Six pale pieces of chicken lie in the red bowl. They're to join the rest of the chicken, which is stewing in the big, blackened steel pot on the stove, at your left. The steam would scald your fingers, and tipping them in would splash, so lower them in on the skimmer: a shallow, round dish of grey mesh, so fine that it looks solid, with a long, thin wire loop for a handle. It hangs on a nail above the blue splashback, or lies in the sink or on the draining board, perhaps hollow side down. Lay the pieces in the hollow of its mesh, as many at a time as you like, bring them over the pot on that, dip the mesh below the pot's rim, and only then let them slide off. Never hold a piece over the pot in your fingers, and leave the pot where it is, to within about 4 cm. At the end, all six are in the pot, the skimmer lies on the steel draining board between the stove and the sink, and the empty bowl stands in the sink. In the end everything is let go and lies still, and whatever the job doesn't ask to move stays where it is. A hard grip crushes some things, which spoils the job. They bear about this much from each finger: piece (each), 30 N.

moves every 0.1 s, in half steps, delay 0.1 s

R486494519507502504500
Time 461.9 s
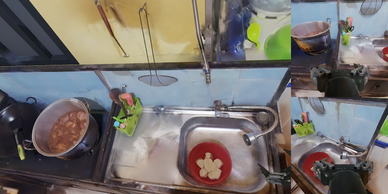C557 R558716310466557575590497544102e578677163 L384717273504559580600503493102e414666128

R471490539513506505500
R458486552519508508500e492526517
R452482555521506508500e498524520
R448486552519504508500
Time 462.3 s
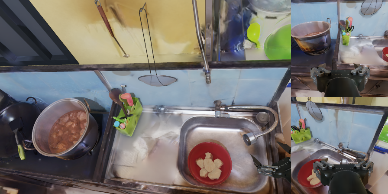C557 R553713318468547582592495539102e575681166 L384717273504559580600503493102e414666128

R468492536513504507500
R466490536513504507492e502516519
R461486547517508508492e505520526
R446484552518506510494
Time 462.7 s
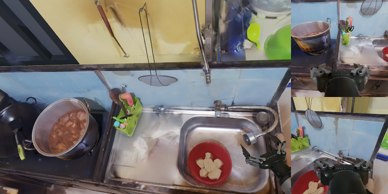C557 R546710327470536588594495534098e574686170 L384717273504559580600503493102e414666128

R462492533511502506500
R464488533511504506488
R458480542517506506488e499526533
R445476550519506508491e501530543
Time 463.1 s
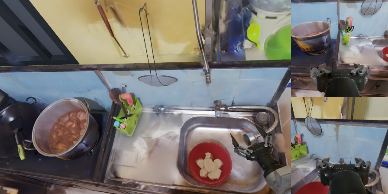C557 R538706336472525593595495530089e571692175 L384717273504559580600503493102e414666128

R461490531511502506500
R459486528511502506481
R455480538513506505482e494528540
R442472543517506508487e495532552
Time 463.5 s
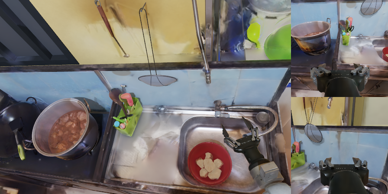C557 R530702343475514596597496526073e570697182 L384717273504559580600503493102e414666128

R459484528511502504500
R459486528509502506488
R454476535513504507488e490526547
R441468539515504507492e493528560
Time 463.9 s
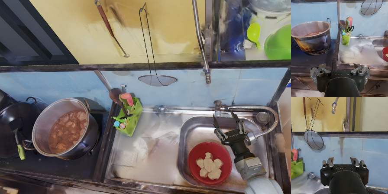C557 R522697350478504598598498522059e568702190 L384717273504559580600503493102e414666128

R458482526509502504500
R456480523509502504495
R451474530511504504495e487522552
R439468536515504507500e490522567
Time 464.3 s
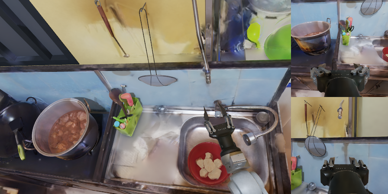C557 R513692356482495598598499518052e565706199 L384717273504559580600503493102e414666128

R456480523509502504500
R457482521507502504500
R449472526511504504500e484514558
R438464530513502507500e487514573
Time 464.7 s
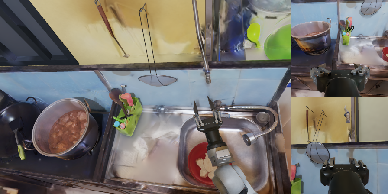C557 R504686361485486598599501515050e562710209 L384717273504559580600503493102e414666128

R455478521508500502500
R444468525509502504500
R422450532515506507500e452512580
R402436537516504510500e446510599
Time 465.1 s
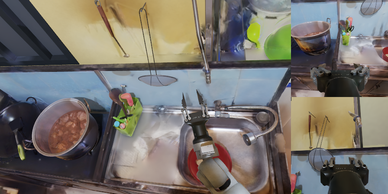C557 R494679367489478597599504512050e556712221 L384717273504559580600503493102e414666128

R399436534517504506500
R402436530515504505500
R402440530513504507500e432490590
R423450525511504506500e457484587
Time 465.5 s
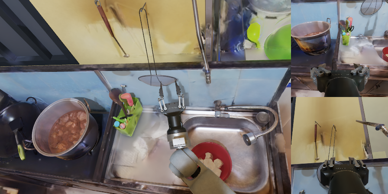C557 R475666373494467594599507509050e543713237 L384717273504559580600503493102e414666128

R435460519510500502500
R465482511
R487494503e497496516
Re506498509
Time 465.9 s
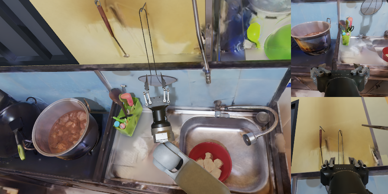C557 R466659376496462592599509508050e536711248 L384717273504559580600503493102e414666128

hold
hold
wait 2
R496496520
R494492540496498499500
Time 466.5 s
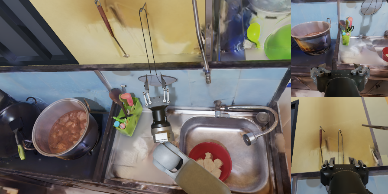C557 R465659377496462592599509508050e537710250 L384717273504559580600503493102e414666128

R496482558e510476568
R498474565e516470581
R496472556
R494480546
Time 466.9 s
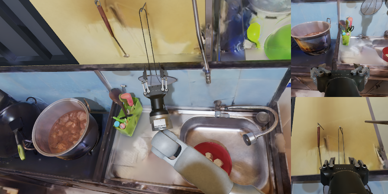C557 R464656388495463593599509509050e538706261 L384717273504559580600503493102e414666128

R497492524500498500460e518480541
R500494508500500500460e531480539
R498494500503500497461
R496494499502500498476
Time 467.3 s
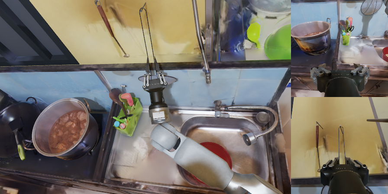C557 R464654392495463593599509509025e540702269 L384717273504559580600503493102e414666128

R500498500500500500476e523484525
R500498498500500500476e528480531
R499478504
R500462510
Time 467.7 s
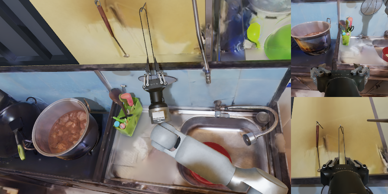C557 R464654392494464593599508509025e543700273 L384717273504559580600503493102e414666128

R502462492
R498468471e522484523
R495480466e528482522
R493484474
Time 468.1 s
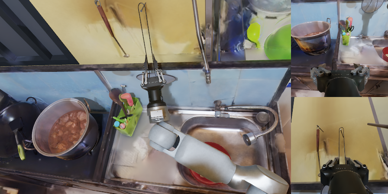C557 R464648390495464593599509509025e544699275 L384717273504559580600503493102e414666128

R496490479
R498496481
R497498483e521484519
R499500485e522480523
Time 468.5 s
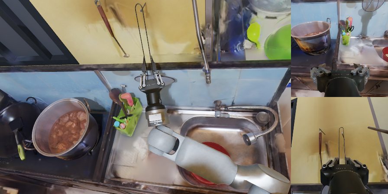C557 R463646386495463593599509509025e546698276 L384717273504559580600503493102e414666128

R497492485
R499494485
R499498485
R500502490e515484517
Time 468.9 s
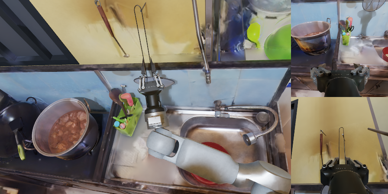C557 R462645383494463593599508509025e548696278 L384717273504559580600503493102e414666128

R501506496e515484517
hold
hold
hold
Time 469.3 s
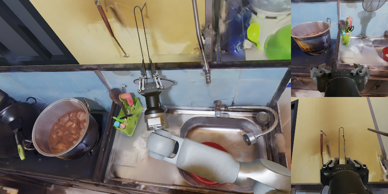C557 R462645383494463593599508509025e549695279 L384717273504559580600503493102e414666128

hold
hold
hold
hold
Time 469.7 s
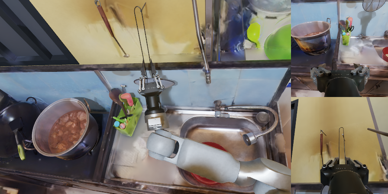C557 R462645383494463593599508509025e550694280 L384717273504559580600503493102e414666128

hold
R498510489505498495490
R498522481508494490490
R496544469515492479490
R497556458520490474490 Le477474493
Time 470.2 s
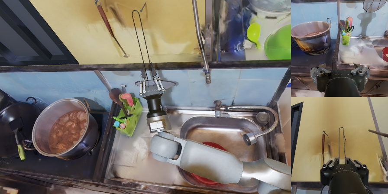C557 R462647380490458590599503512025e554694279 L384717273504559580600503493102e414667129

R495568456518490471490 L507500524501498494500e458492507
R497570458519490469490 L519504547503498486500
R495558464516490475490 L523500566506498483500
R500552473513494478490 L520500570504496482500e441536545
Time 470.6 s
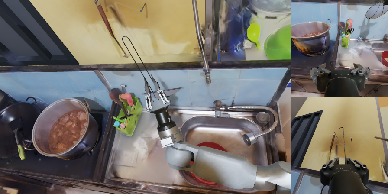C557 R460657370474449582596481519025e565693276 L387717280507558581600497494102e408668132

R498542473512494480490 L522500570504496480500e435526546
R499534484507496487490 L515504546502498488500
R499534484507496487490 L513506546502498488500
R497536477512494484490 L518504559502496482500e450520545
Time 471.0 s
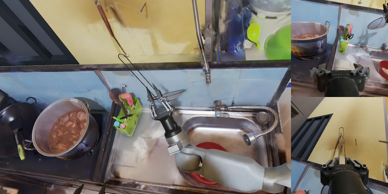C557 R460663365465445576593469520025e571692275 L391717292511554583599486496102e398675140

R499546475512494480490 L522502568504496480500e440516553
R499536484507496485490e515504485 L515504546502498488500
R499534484507496487490e514506484 L515506546501498486500
R501534478511496486490 L518504559502496482500e456514552
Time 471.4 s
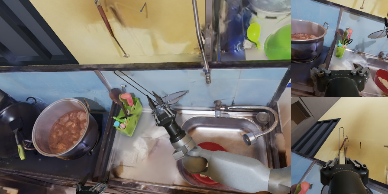C557 R458669360456444570588458521025e575691274 L395717304516550585597475497102e391680150

R501544476512496480490 L520502568504496480500e447508558
R501536484507496485490 L513506544501498488500
R501534484509496488490 L515508544501500488490
R497534477512494484490 L522506558502500482490e462506555
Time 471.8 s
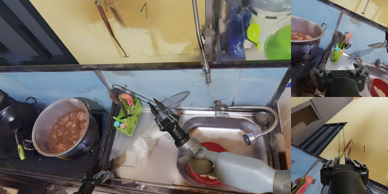C557 R458675355448443564582447521025e578690273 L399716315521546586593463497101e384684160

R499542477512494482490 L523506566502498480492e454502562
R501530484509496488490 L511508543501498488500
R501530484509498488490 L518508541499502485485
R499532477512496484490 L525504554500504480486e470502557
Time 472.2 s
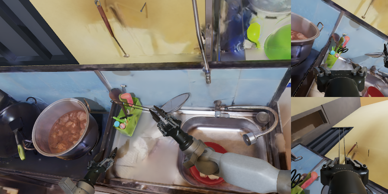C557 R457681350440444557576438519025e580689272 L404716326527541587588453496090e379686170

R499540477512494480490 L528504563503504478490e466498566
R501528486509496486490 L514510542501502488500
R501530484511496486490e510500490 L523510538497506485483
R498538473514494483490e510500490 L537502547499510477483e479500559
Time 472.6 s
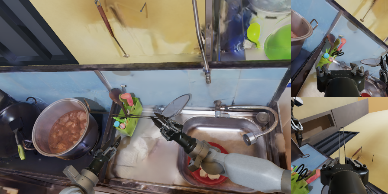C557 R456686345432446549568429516025e583687272 L410715337535536587581442491076e375688182

R503546476512496480490 L535502548499510477488e475492562
R500552469515492477490 L535508536496516479491
R498558463520490474490 L548504533495524476494
R500560461520490472490 L548502514490528478500e472478566
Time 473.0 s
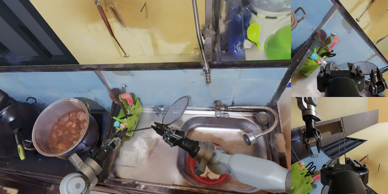C557 R455695338421452539556418511025e586686271 L421713346552528581568429481058e372688194

R500560461521492470490 L544500495488530481500e459462557
R500560461523492470490 L533504468482530490500
R499558459522490472490e513494495 L534502454479532492500
R500546471517492479490e510498492 L530496445480532496500e432408539
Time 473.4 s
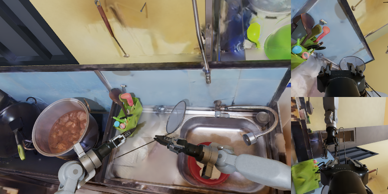C557 R454707328410464525537407500025e589683272 L433711343573526563552419474056e366682206

R504534482511496486490 L523500441480528498500e428384542
R502522490506498491490 L511506459487518501500
R500512498 L509510465489514502500
R502504502 L512504462488516499500
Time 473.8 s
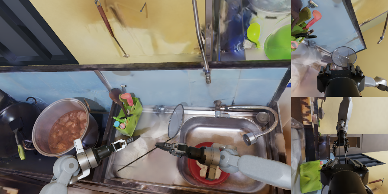C557 R454713324406471520529404495025e590682271 L439709333584530545545415473056e355666213

L506502464487514501500e473426529
L502506472489510502500
L500506480494506501500
L499506484494504501500
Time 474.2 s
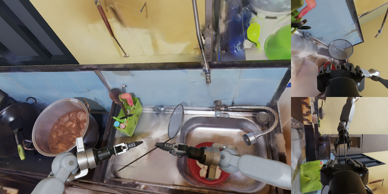C557 R454713324406471520528404495025e590682271 L442708326588532534542413473056e351655218

L497506485494504501500e491466514
L497504487494504501500
L496506491
L496506491496502501500
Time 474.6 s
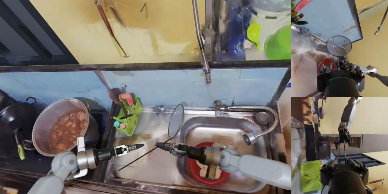C557 R454713324406471520528404495025e590682271 L443708323590533529540412474056e350650221

L499506487496504501500e496476511
L498504491
L495506497
L494506499
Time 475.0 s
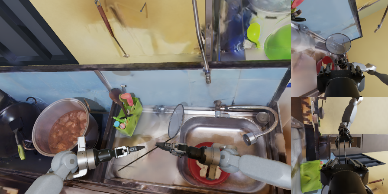C557 R454713324406471520528404495025e590682271 L443708321591533526540412474056e350647223

L494506501
L494504501
L494506501
L494506501
L496504501
hold
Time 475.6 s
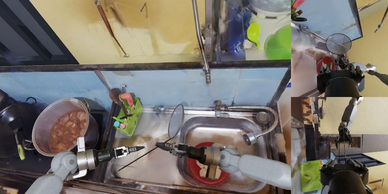C557 R454713324406471520528404495025e590682271 L443708321590534527540412475056e350647222

hold
hold
L511508496
L522514492
L532516486
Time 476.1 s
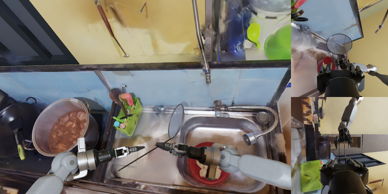C557 R454713324406471520528404495025e590682271 L444710321590534528541412475056e350647222

L531512488502500498500
L527510489e499488512
L522510490e499484514
L513504495
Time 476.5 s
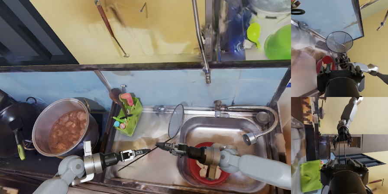C557 R454713324406471520528404495025e590682271 L449713319590533529541412475056e350647223

L511502496
L513502499
L515504497
L515504495e501488513
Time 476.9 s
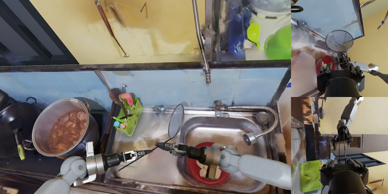C557 R454713324406471520528404495025e590682271 L450713319590533528541412475056e350646224

L513504495e499486514
L509502496
L507498497500502500460
L504496501500500500460
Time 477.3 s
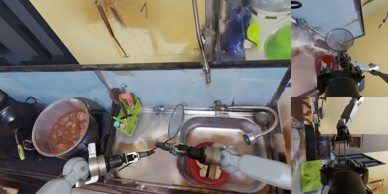C557 R454713324406471520528404495025e590682271 L452715318590534528541412475051e350644226

L504496501500500500460
L502500500500500500474e500492508
L500500500500500500475e500492508
L500502500500500500475
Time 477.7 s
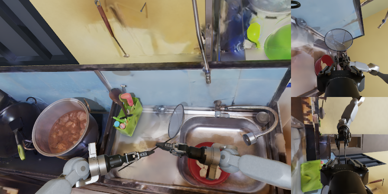C557 R455713325406472520528404494025e590682271 L452714318590533528540412475026e350644226

R498498500500500500526 L500500500500500500475
R498496500500500500526
R522504494500500500522
R545512491500500500507
